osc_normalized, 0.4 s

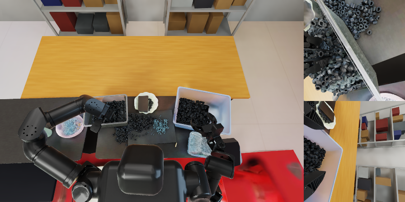R 368 -327 252, 92 28 -28, 29 -96 -3, 94. L 410 246 123, 25 4 -97, 43 89 15, 15. Camera 58 -32 1170, 40 -1 -92, -1 -100 1

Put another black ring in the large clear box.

[0.000, 0.000, 0.000, 0.000, 0.000, 0.000, -1.00, -0.022, -0.008, 0.087, 0.003, 0.005, -0.014, 0.43]
